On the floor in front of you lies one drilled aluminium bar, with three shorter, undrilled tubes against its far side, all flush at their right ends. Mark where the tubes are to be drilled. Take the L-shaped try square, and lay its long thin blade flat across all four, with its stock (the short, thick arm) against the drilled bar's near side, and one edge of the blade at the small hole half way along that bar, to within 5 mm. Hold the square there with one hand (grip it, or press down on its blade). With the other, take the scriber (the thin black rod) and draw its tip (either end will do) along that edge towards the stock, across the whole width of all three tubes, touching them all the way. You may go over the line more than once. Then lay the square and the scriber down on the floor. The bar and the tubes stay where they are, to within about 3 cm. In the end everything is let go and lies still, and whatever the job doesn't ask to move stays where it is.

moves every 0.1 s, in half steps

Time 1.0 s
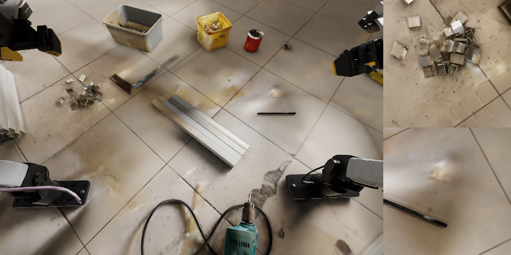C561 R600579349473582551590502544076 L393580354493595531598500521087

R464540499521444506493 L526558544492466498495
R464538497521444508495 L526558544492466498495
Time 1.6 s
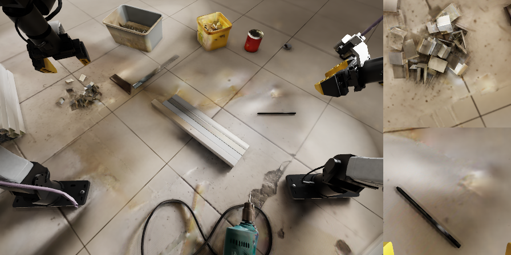C561 R593593348449575543568504573063 L401597362490598517591502541081

R469544504520446514493 L533538559503468496495
R469544504520446514495 L533538559503468496495
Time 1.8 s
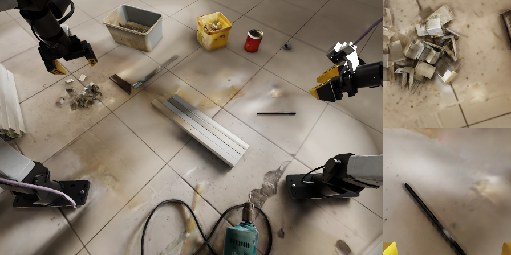C561 R590598347442572537558506581058 L403602365490598514588502547077

R471544504522448514493 L534540557501470496495
R471544503522448514495 L533540559501470494500
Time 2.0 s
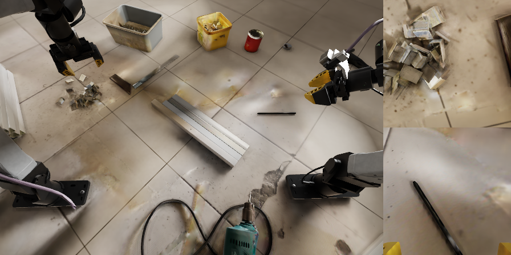C561 R588603347435570530548506588054 L405606369490599511585503553074

R473544503521450516493 L535542560501470494500
R471544503521450516495 L540544559501470494500
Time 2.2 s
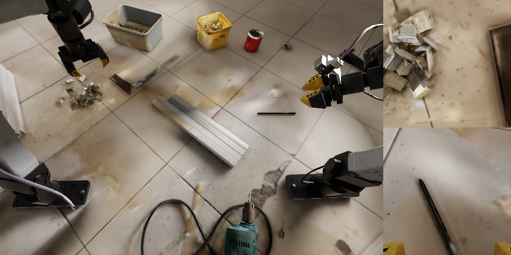C561 R586608347429567523537506593049 L407611373489599509581503559074

R471544503521450518494 L542546557502470492500
R471538503519452516500 L541544551500472492500
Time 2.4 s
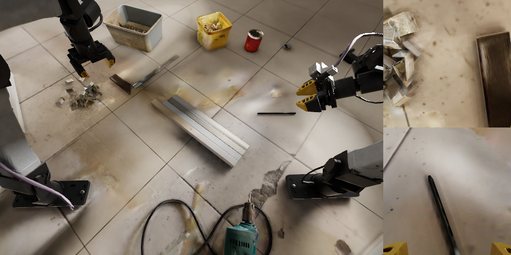C561 R585612346425564517529508595047 L410614376490599508578503563074

R478520508522464512500 L531528539502478492500
R482510517524468511495 L528522534502480492493
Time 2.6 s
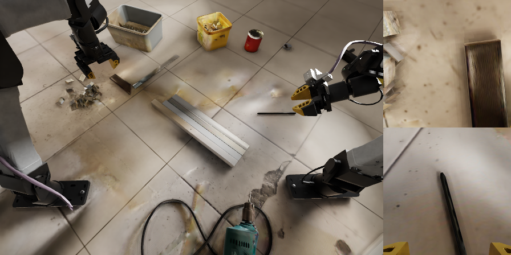C561 R583616344422561509519509598045 L412618379491599506574503568074

R486504520522472510495 L526518532502484492493
R484508517518474510500 L526520532501486494500
